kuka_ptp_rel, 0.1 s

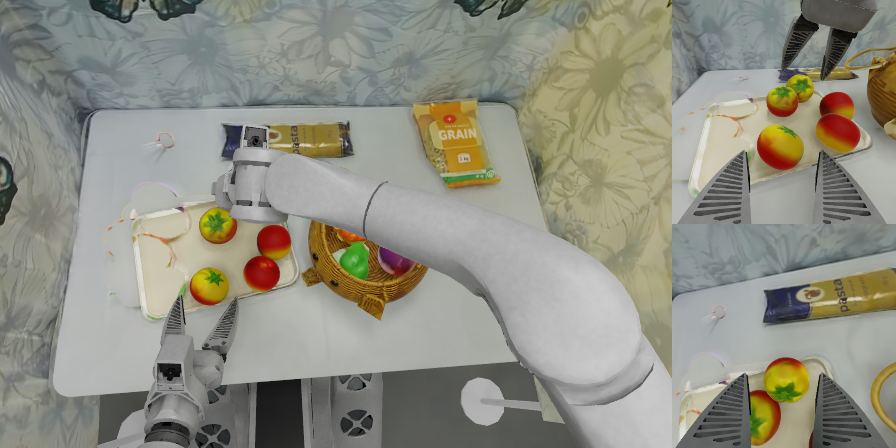R joints 13 -15 -118 -75 163 -14 -45, 652 52 86, 40 17 -90, -4 -98 -20, 89. L joints 114 24 18 -147 -34 49 40, 447 119 50, 83 -8 -56, -9 -100 0, 90. Camera 297 -37 829, 35 -11 -93, -8 -99 9

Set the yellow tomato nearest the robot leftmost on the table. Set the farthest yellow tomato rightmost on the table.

R: PTP_REL {A1 -1.49, A2 1.06, A3 0.28, A4 2.59, A5 -0.89, A6 -0.80, A7 0.71}
R: GRIP(90.8)
L: PTP_REL {A1 -1.40, A2 -0.31, A3 0.32, A4 1.99, A5 0.16, A6 -0.51, A7 -0.59}
L: GRIP(91.2)
